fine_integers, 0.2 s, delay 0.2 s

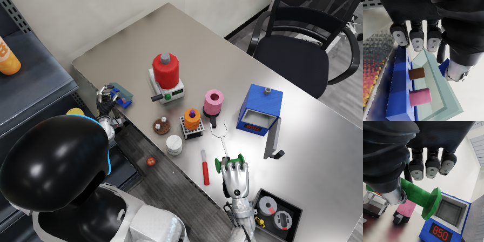R 235 -265 94, 65 34 -68, -61 -32 -73, 20, tips 13 -88 135, 13 -122 135, 15 -88 86, 26 -92 78, 38 -100 70. L 405 190 57, 84 -49 22, 50 87 3, 27, tips 5 83 130, 5 128 130, 11 95 81, 26 99 78, 41 102 69. Camera 1 -184 781, 43 13 -89, 28 -96 0
23509,-26473,9400,-20407,12403,-5390,1965,1349,-8813,13519,1260,-12191,13450,1492,-8785,8561,2626,-9237,7788,3802,-10011,6984,40548,18989,5709,3808,13043,-4186,2740,513,8349,13030,541,12755,13025,1110,9504,8107,2611,9913,7768,4051,10245,6860

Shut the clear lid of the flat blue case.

23505,-26445,9394,-20407,12394,-5381,0,1316,-8731,13556,1277,-12109,13422,1492,-8785,8560,2626,-9237,7788,3799,-10013,6973,41119,18507,7026,4704,14310,-4112,3183,525,8379,13022,550,12712,13013,1111,9504,8109,2611,9913,7768,4051,10245,6860
